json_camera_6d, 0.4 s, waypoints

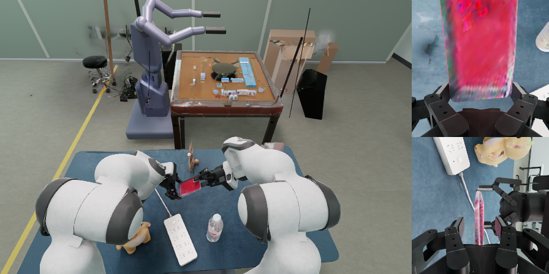R -31 223 1035, -84 42 35, -54 -57 -62, 46. L -130 270 1077, 54 57 62, 6 71 -70, 83. Camera 1081, 4 -70 -71
{"right": {"position": [-0.031, 0.223, 1.035], "rotation": [0.061, 0.706, -0.705, -0.539, -0.571, -0.619], "gripper": 0.046}, "left": {"position": [-0.130, 0.270, 1.077], "rotation": [0.838, -0.416, -0.354, 0.055, 0.709, -0.703], "gripper": 0.083}}

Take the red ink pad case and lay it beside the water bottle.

{"right": {"position": [-0.040, 0.228, 1.040], "rotation": [0.059, 0.706, -0.706, -0.541, -0.571, -0.617], "gripper": 0.006}, "left": {"position": [-0.130, 0.271, 1.077], "rotation": [0.842, -0.408, -0.352, 0.050, 0.709, -0.703], "gripper": 0.043}}
